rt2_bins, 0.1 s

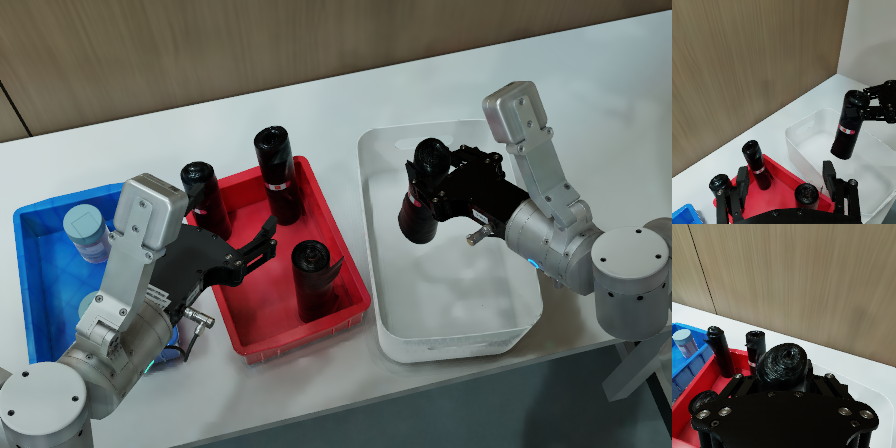R 623 -149 306, 81 40 -42, 44 -90 0, 31. L 574 64 365, 75 -59 -31, -62 -79 0, 70. Camera 193 42 1055, 45 -9 -89, -20 -98 0

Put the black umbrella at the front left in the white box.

0 128 123 120 128 127 127 206 128 128 128 128 128 128 0
